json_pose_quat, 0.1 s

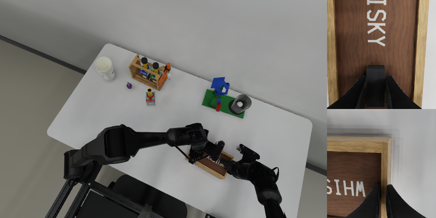R 248 -260 68, 5 14 -99, -9 -99 -14, 6. L 262 -121 75, -1 -25 -97, -100 9 -1, 18. Camera 109 -19 869, 31 14 -94, 42 -91 0
{"right": {"position": [0.248, -0.260, 0.068], "rotation": [0.071, -0.996, 0.047, -0.023], "gripper": 0.006}, "left": {"position": [0.262, -0.121, 0.075], "rotation": [0.090, 0.670, -0.731, 0.087], "gripper": 0.018}}

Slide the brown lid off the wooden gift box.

{"right": {"gripper": 0.000}, "left": {"position": [0.265, -0.098, 0.073], "rotation": [0.088, 0.670, -0.732, 0.083], "gripper": 0.000}}
